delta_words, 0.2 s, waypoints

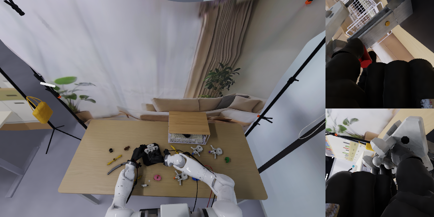R -71 1108 540, -32 49 81, 94 7 32, 16, tips 5 -132 204, 13 -150 194, -20 -127 106, -7 -125 94, 13 -116 90. L -116 1154 580, 95 -4 31, -31 1 95, 14, tips -10 141 204, 5 158 196, -19 130 105, -5 128 94, 12 123 87. Camera 1270, 1 74 67, 100 -1 0

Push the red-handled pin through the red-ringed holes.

R right 1 up 3 tipaway 0 open 11t499501501i500498501 L left 3 down 2 near 1 tipaway 0 open 11t499499501i499502501
